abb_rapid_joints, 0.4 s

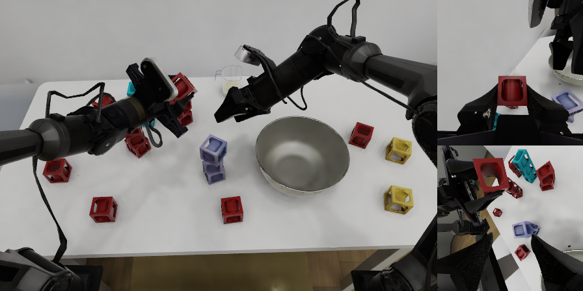R joints 23 104 -76 52 64 -36, 307 -11 213, -6 74 -67, 56 -53 -64, 68. L joints -26 82 -37 22 -23 10, 358 91 239, 77 -54 -33, -63 -61 -48, 45. Camera -123 0 695, 59 2 -81, 1 -100 -2
T_ROB_R: MoveAbsJ [22.9,103.5,-75.9,52.0,64.2,-36.4], vmax, fine, tool0;
T_ROB_R: g_MoveTo 67.7;
T_ROB_L: MoveAbsJ [-25.6,82.4,-37.2,22.2,-23.3,10.4], vmax, fine, tool0;
T_ROB_L: g_MoveTo 44.5;

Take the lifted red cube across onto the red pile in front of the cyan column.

T_ROB_R: MoveAbsJ [22.5,95.1,-69.5,32.1,55.6,-20.5], vmax, fine, tool0;
T_ROB_L: MoveAbsJ [-22.8,76.5,-46.6,6.7,7.9,19.3], vmax, fine, tool0;
T_ROB_L: g_MoveTo 19.7;
